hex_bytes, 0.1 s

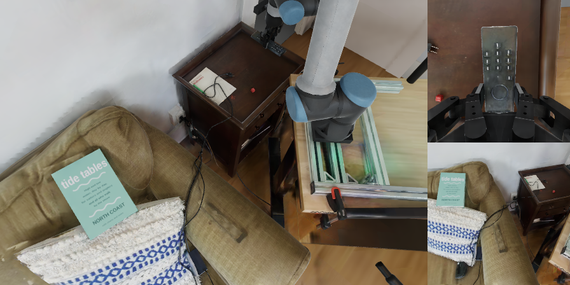R 250 876 954, 0 100 0, 71 0 70, 40. Camera 1165, 0 89 46, 100 0 0

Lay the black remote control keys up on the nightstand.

8108049507F37FF808FFC
